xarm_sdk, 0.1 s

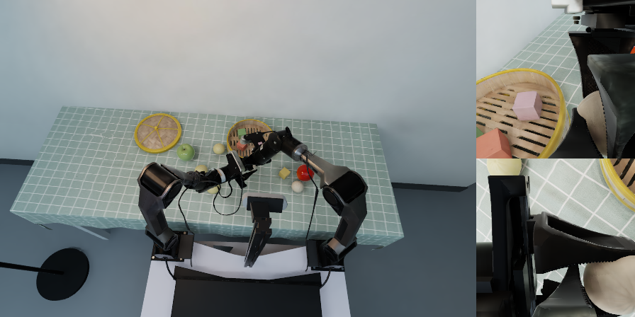R 294 7 129, 3 38 -92, 52 -80 -32, 60. L 293 7 125, 51 -80 -32, -86 -46 -23, 43. Camera -168 43 1024, 48 2 -88, 6 -100 1
right.set_servo_cartesian([294.4, 7.2, 129.5, -161.1, -12.6, 28.6])
right.set_gripper_position(520)
left.set_servo_cartesian([292.8, 7.1, 125.2, -144.7, -67.0, -94.7])
left.set_gripper_position(369)

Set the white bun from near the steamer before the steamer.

right.set_servo_cartesian([295.2, 5.8, 131.5, -161.2, -12.9, 28.6])
right.set_gripper_position(530)
left.set_servo_cartesian([292.9, 7.1, 125.1, -144.8, -66.9, -94.6])
left.set_gripper_position(331)
